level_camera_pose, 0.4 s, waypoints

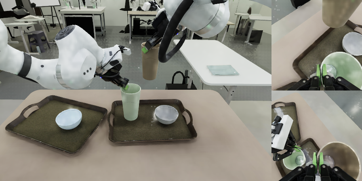R 46 221 647, -53 74 41, 53 -8 84, 7. L -45 381 602, 43 80 41, 76 -8 -64, 6. Camera 568, 1 55 83, 100 -2 0
R512555412447574541553492584007 L489595401543580541576492436006

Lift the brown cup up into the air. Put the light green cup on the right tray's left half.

R512555412447574540553492584000 L489604401543580542576492436000
